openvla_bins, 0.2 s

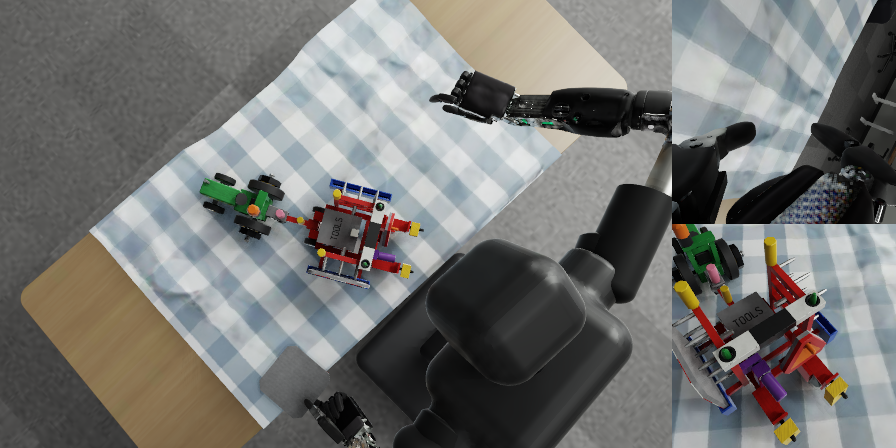R 214 -248 994, -69 -17 71, -69 -15 -71, 43, tips 16 17 146, -1 83 140, -2 40 81, -17 39 79, -33 39 78. L -62 392 1066, -90 -44 4, 0 9 100, 30, tips 6 25 146, 21 79 137, 14 40 79, 28 40 75, 44 41 72. Camera 1104, 0 -10 -99

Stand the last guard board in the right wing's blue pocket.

128 128 128 128 128 128 127 128 128 128 128 128 128 128 128 128 128 128 128 128 128 128 125 127 128 128 128 129 67 128 128 128 128 128 128 128 128 128 128 128 128 128 128 128
